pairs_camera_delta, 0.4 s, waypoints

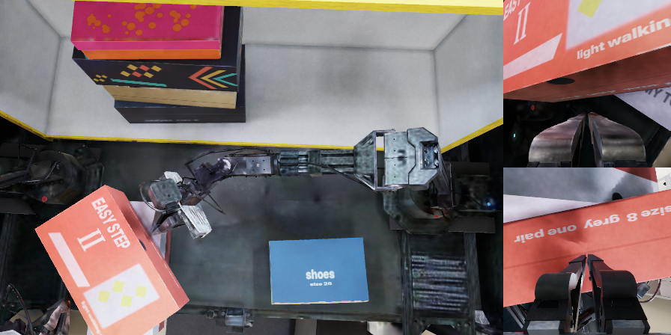R -202 133 788, -73 62 28, 53 78 -35, 0. L -378 277 752, 14 -58 80, 41 77 49, 0. Camera 989, 0 -20 -98

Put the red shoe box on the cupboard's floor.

R: position x=+1 y=+6 z=+1 rotation rx=-0.2 ry=+0.0 rz=-0.7 | L: position x=-1 y=-4 z=-1 rotation rx=+0.6 ry=+1.4 rz=-0.3
